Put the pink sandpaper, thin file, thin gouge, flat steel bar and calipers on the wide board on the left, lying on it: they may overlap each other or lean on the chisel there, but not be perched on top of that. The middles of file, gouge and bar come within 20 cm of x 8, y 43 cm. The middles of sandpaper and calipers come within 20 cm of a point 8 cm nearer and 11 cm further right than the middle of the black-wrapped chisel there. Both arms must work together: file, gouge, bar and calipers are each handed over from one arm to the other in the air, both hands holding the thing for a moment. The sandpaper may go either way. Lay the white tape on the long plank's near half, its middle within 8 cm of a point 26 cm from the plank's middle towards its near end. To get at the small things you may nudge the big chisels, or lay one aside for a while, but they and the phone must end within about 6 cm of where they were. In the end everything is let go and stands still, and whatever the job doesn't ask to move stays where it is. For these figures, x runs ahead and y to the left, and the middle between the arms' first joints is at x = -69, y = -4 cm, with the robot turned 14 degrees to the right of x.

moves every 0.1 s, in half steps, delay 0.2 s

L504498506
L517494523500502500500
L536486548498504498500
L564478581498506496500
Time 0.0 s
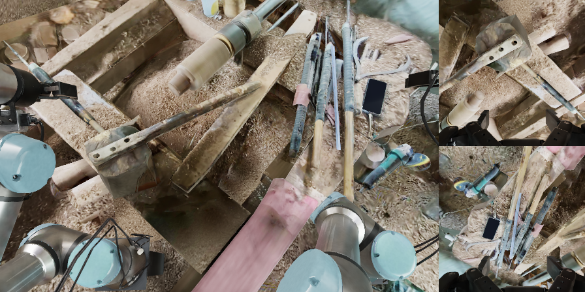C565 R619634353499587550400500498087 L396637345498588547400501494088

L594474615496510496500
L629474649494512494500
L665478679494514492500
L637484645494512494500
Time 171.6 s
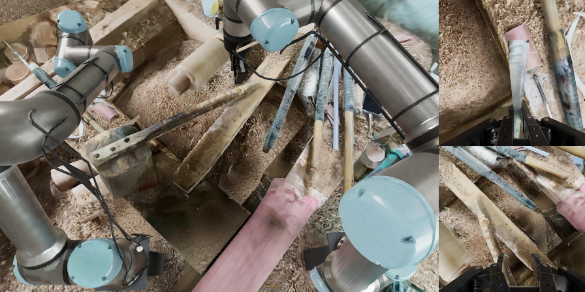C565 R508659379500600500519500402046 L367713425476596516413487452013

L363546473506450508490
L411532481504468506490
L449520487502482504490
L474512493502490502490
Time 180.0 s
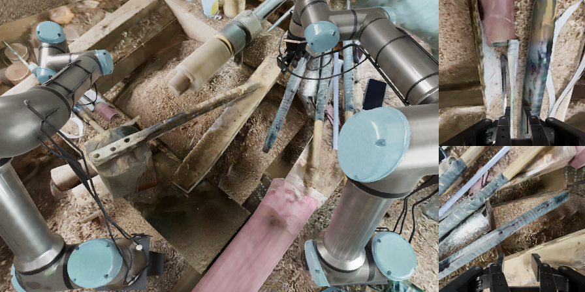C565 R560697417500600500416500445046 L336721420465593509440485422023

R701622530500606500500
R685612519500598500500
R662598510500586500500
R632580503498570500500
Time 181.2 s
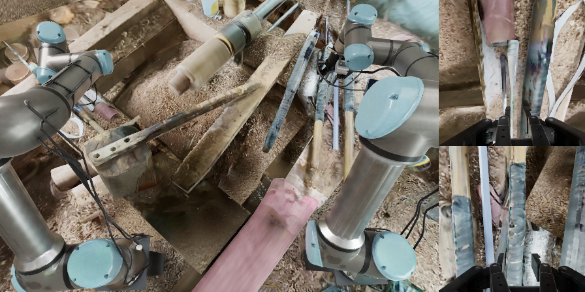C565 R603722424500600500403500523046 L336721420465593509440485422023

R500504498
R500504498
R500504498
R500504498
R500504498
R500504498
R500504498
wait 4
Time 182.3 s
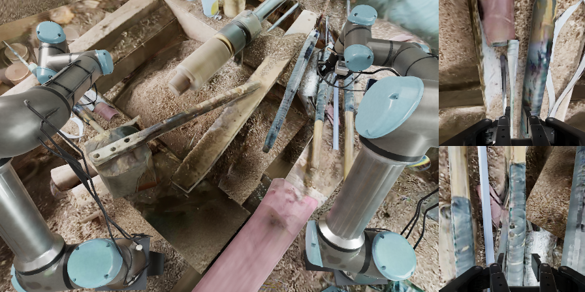C565 R603723424500600500403500523046 L336721420465593509440485422023

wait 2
R500522502
R500566502
R500588502
R498578500
R498556500
R498532500
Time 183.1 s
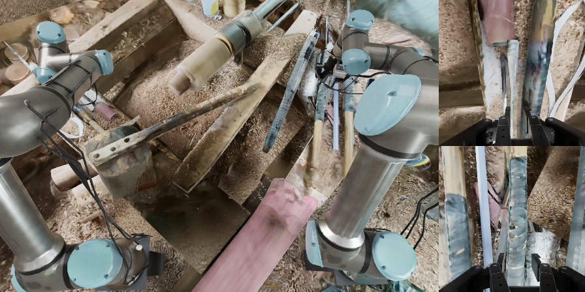C565 R604727424500600500403500524046 L336721420465593509440485422023

R498516500
R498508500
hold
hold
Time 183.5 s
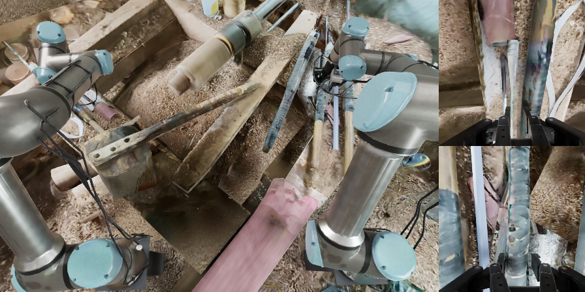C565 R604734424500600500403500524046 L336721420465593509440485422023

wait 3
R502500500
R502502500
R502504500
R502506500
R502508500
R502508500
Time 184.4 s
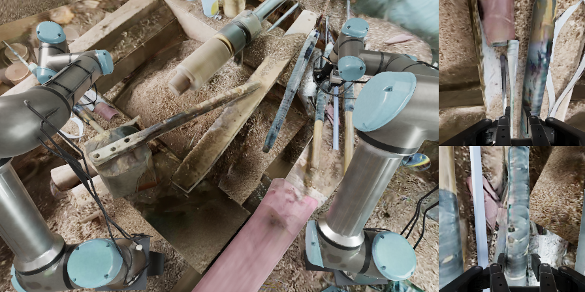C565 R603735424500600500403500524046 L336721420465593509440485422023

R502508500
R502506500
R502504500
R502502500500500500460
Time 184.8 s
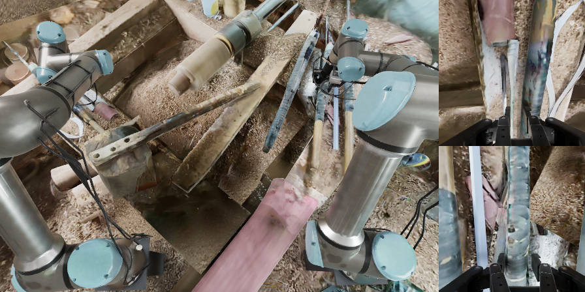C565 R603735424500600500403500524046 L336721420465593509440485422023

R502502500500500500460
R502500500500500500460
hold
R498498498500500502464
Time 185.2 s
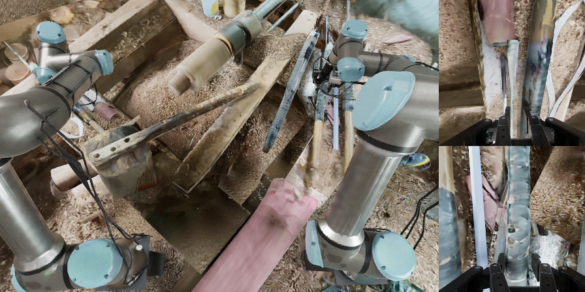C565 R604736424500600500403500524041 L336721420465593509440485422023

R498498498500500502463
R498498498500500502463
hold
hold
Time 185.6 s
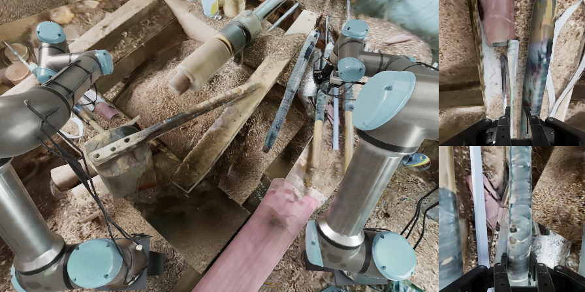C565 R604736424500600500403500524036 L336721420465593509440485422023

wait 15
R498486498
R498474498
R498464498
R490464503
R482466509504502498490
R475472513
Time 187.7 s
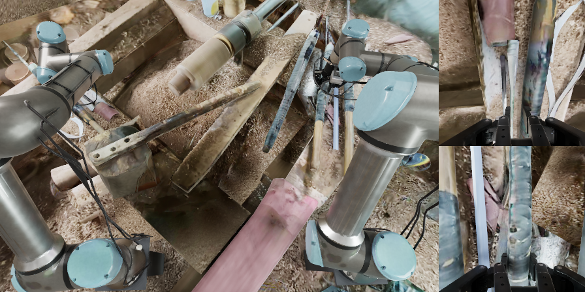C565 R604735423500600499403500524036 L336721420465593509440485422023

R471476513
R471480513504504498490
R477482511
R479486511
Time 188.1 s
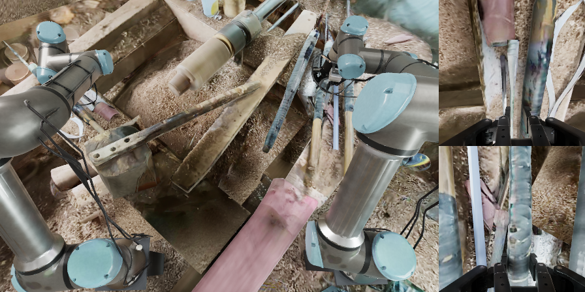C565 R601732424500600500403500524036 L336721420465593509440485422023

R482488509
R482490509504504498490
R482492509
R482494509
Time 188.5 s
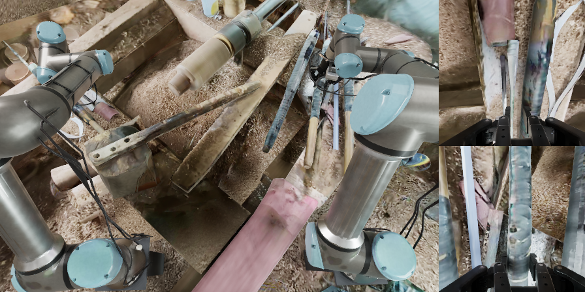C565 R599731425500600501403500526036 L336721420465593509440485422023

R484494509
R486496507
R486496507
R488498507502502500490
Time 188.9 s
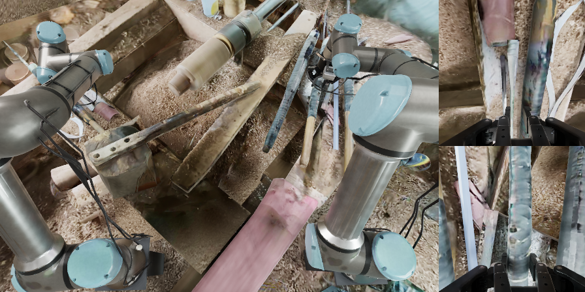C565 R596731425501600502404500527036 L336721420465593509440485422023

R490496507
R492496506
R494498506
R494500506
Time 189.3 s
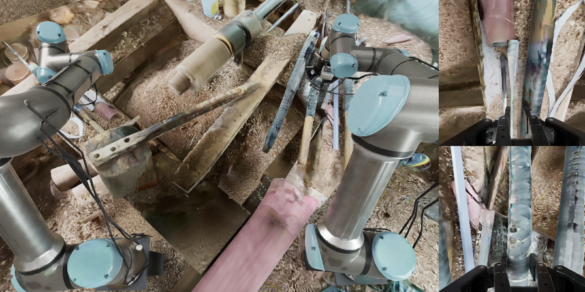C565 R595731426501600502404500527036 L336721420465593509440485422023

R496502504
R496504504
R498504504
R498504504
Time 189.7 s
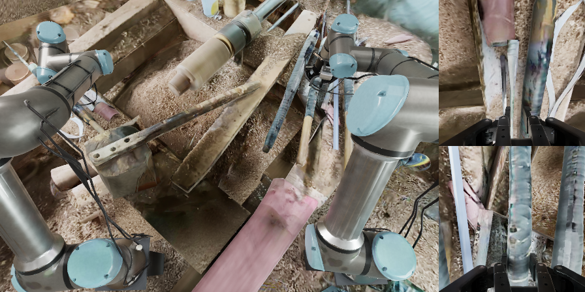C565 R594731426501600502404500528036 L336721420465593509440485422023

R498506502
R496506502
R496506502
R496504502
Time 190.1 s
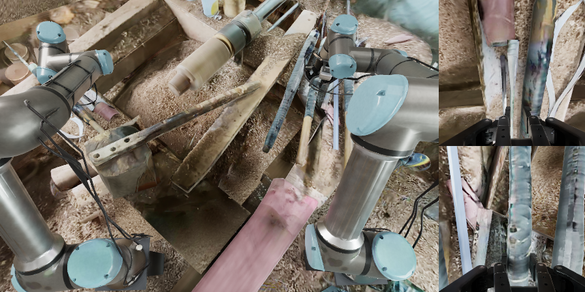C565 R594732426501600502404500528036 L336721420465593509440485422023

hold
hold
hold
hold
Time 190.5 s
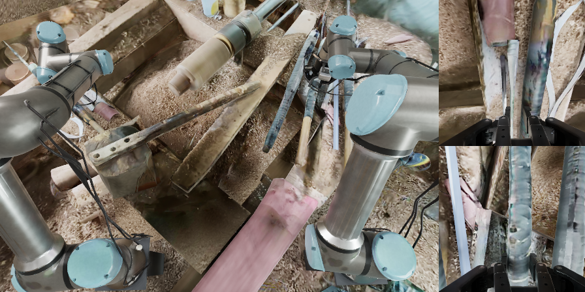C565 R594733427501600502404500528036 L336721420465593509440485422023

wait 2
R500498500502500500514
R502500500502500500509
R502500500502500500509
R502498500500500500509
R502498500500500500507
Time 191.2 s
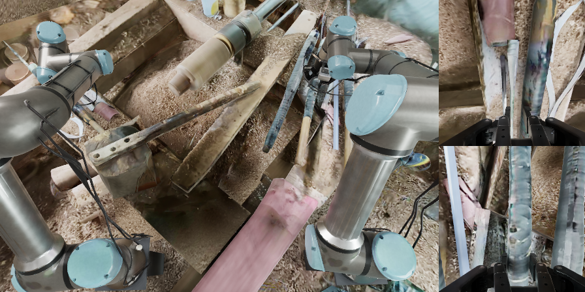C565 R594733427501600503404500528037 L336721420465593509440485422023

hold
hold
hold
hold
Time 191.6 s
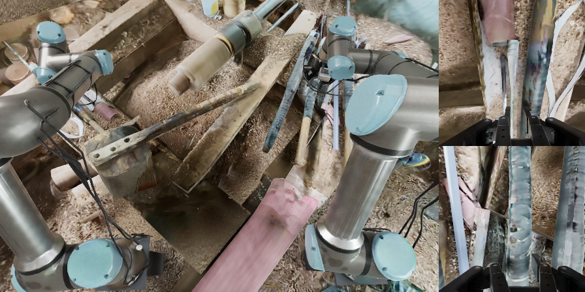C565 R594733427501600503404500528045 L336721420465593509440485422023

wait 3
R500486500
R500474500
R500464500
R500456500
R500460500
R500458500
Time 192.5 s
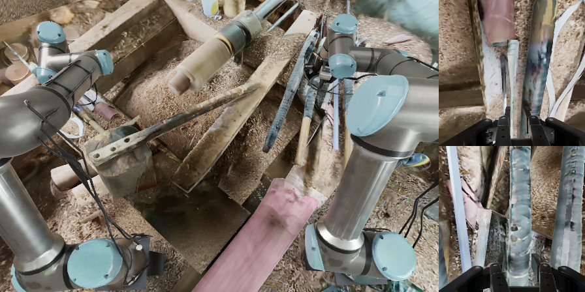C565 R594731427501600503404500528045 L336721420465593509440485422023

R500458500
R500456500
R498462500
R498472500500500500481
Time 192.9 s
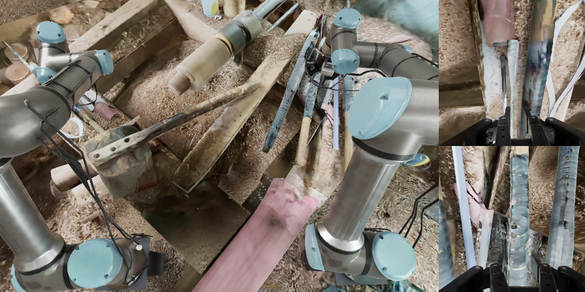C565 R594726427501600503404500528045 L336721420465593509440485422023

R498484500500500500481
R498492500500500500481
hold
R500498500500500500495
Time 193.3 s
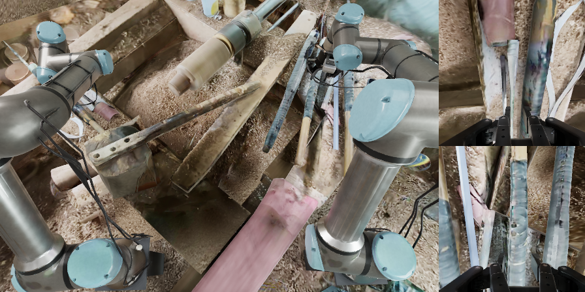C565 R594722427501600503404500528039 L336721420465593509440485422023

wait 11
R503500510
R516498533500498500500
R535498568502496500500
R559500605500492502500
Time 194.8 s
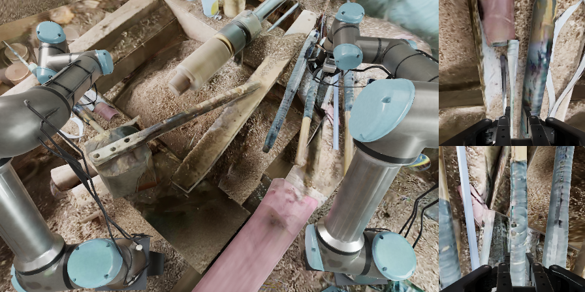C565 R594721427501600503404500528027 L336721420465593509440485422023

R581502638502490502500
R602504661502488504500
R617508672502486504500
R628514671502486504500
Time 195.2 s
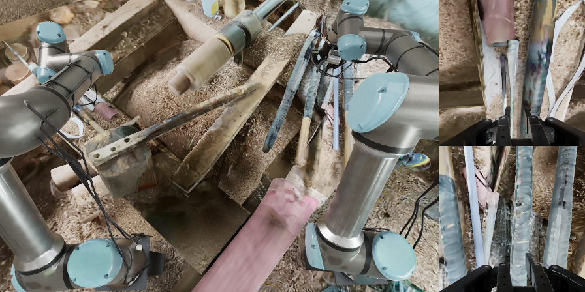C565 R599720436501600504403500526027 L336721420465593509440485422023

R630518657502486504500
R623522636502488502500
R607522610502490502500
R582520578500492502500
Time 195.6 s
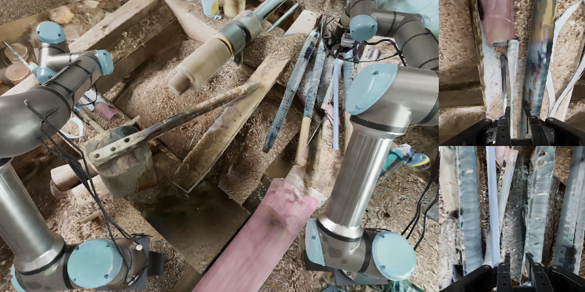C565 R614721459499600505402498519027 L336721420465593509440485422023

R554516549
R533514528
R517510513
R508508504
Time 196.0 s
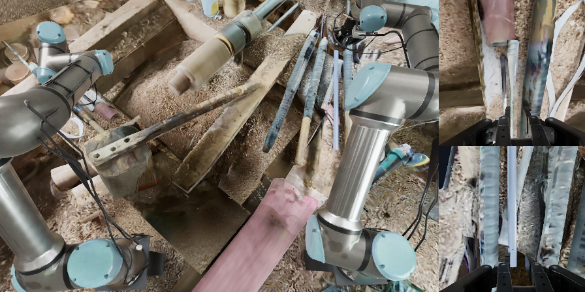C565 R625722470498600506401497516027 L336721420465593509440485422023

R504508502
R502508500
R500508500
R500508498
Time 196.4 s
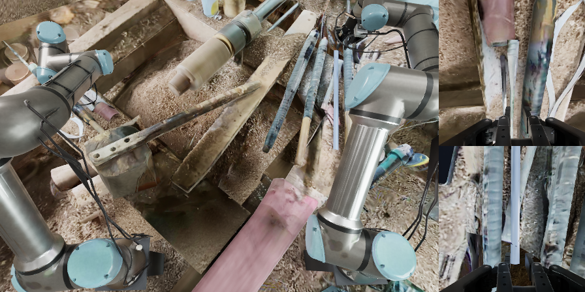C565 R626723471497600506401497515027 L336721420465593509440485422023

R500506498
R500506498
R500506498
R500506498
R500506498
R500506498
R501532512
R504580538498502496500
R505602550500502494500
R506588546500502494500
R502562532
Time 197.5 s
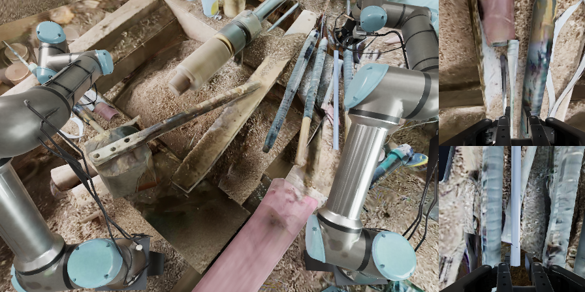C565 R627725471497600505401497515027 L336721420465593509440485422023

R501536520
R501516510
R500506506
R500502504
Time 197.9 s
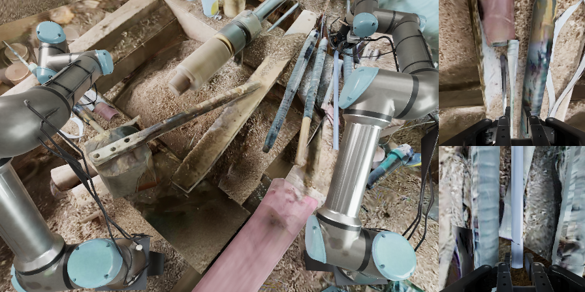C565 R627736476499600505401499516027 L336721420465593509440485422023

hold
hold
hold
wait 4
R500502500
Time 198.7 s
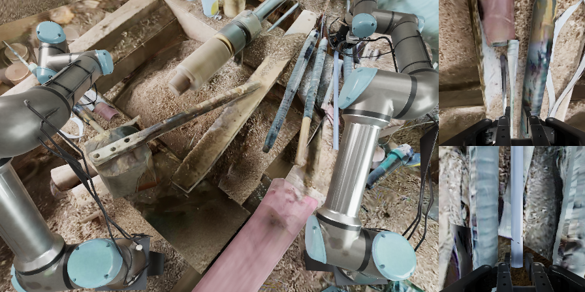C565 R627736477500600505401499516027 L336721420465593509440485422023

R500504500
R500506500
R500508500
R500508500
R500510500
R500510498
R500510498
R500512498
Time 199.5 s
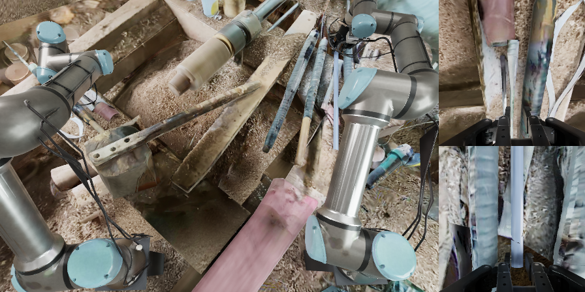C565 R627737477500600505401499516027 L336721420465593509440485422023

R500512498
R500512498
R500512498
R500510498
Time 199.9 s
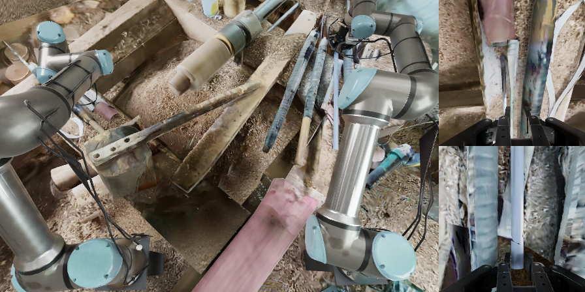C565 R627738477500600505401499516027 L336721420465593509440485422023

R500508498
R500506498
R500504498
hold
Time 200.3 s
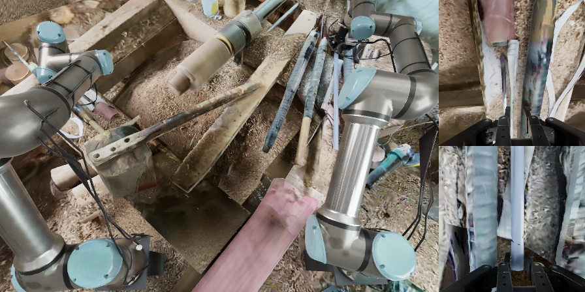C565 R627739477500600505401499516027 L336721420465593509440485422023

hold
hold
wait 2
R500500500500500500473
R500500500500500500473
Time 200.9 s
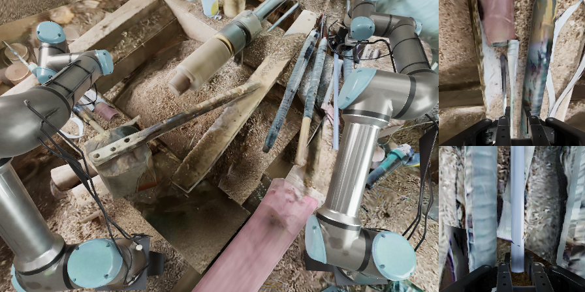C565 R627740477500600505401499516027 L336721420465593509440485422023

R500500500500500500473
hold
R500500500500500500480
R500500500500500500481
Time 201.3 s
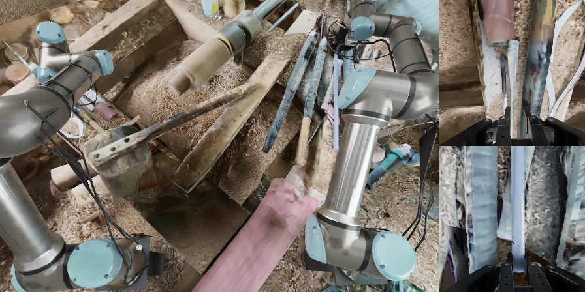C565 R627740477500600505401499516019 L336721420465593509440485422023

R500500500500500500480
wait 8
R500494500
R500488500
R500476500
R500466502500502500490
R500454502
R500446504502504500490
R500442502502506500490
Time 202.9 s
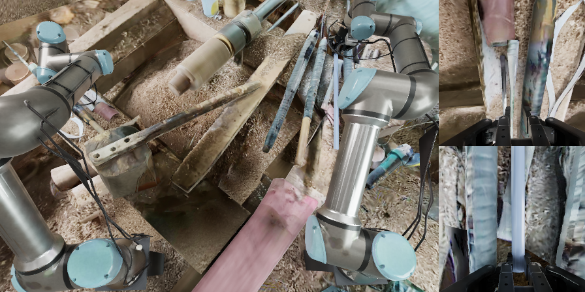C565 R627739477500600504401499516019 L336721420465593509440485422023

R500442502502506500490
R500454502
R500464502
R502476502
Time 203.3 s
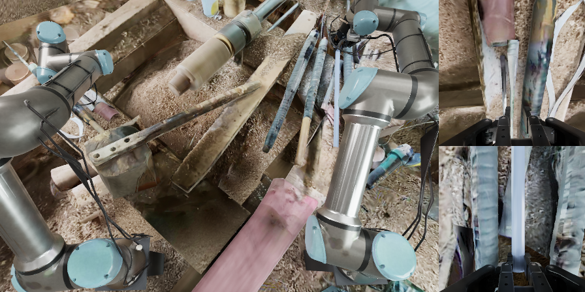C565 R627734477500600504402499518019 L336721420465593509440485422023

R502482502
R502486502
R500488502
R500490502
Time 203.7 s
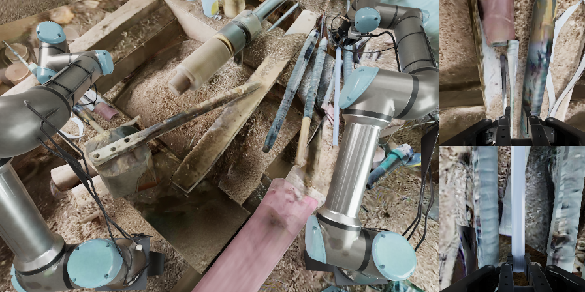C565 R627731477500600504402499519019 L336721420465593509440485422023

R500492502
R500496502
hold
hold
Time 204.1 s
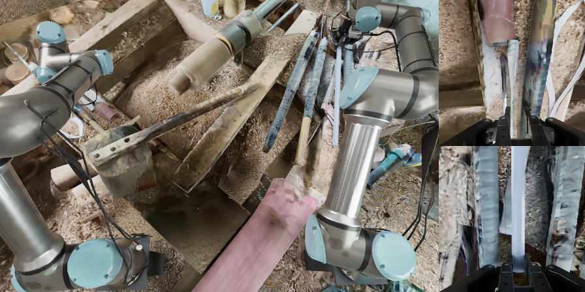C565 R627730477500600505402499519019 L336721420465593509440485422023

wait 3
R500488500
R500476500498502500490
R500466500
R500456500496502500490
R500454500
R500452498494502500490
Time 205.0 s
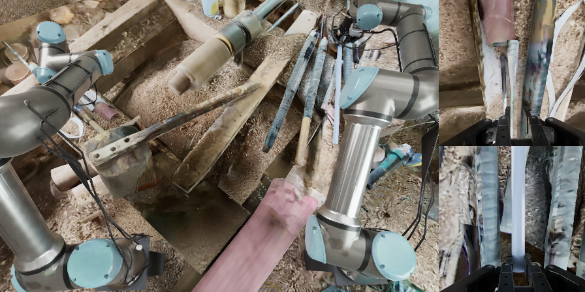C565 R627727477500600505402499520019 L336721420465593509440485422023

R498456498
R498458498494502502490
R498462498
R498462498
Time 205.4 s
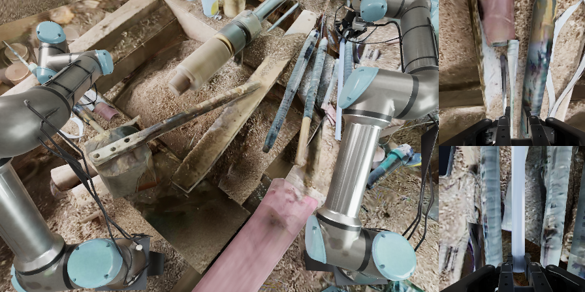C565 R628721477500600503402499521019 L336721420465593509440485422023

R498462498496500502490
R498460498494500500490
R498468498
R500480498
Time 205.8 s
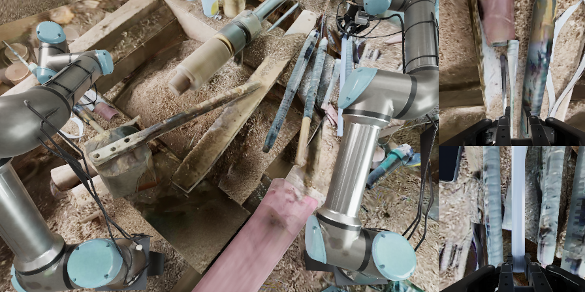C565 R627716477499600502402499521019 L336721420465593509440485422023

R500490498
R498498500
R498504500
R498506500
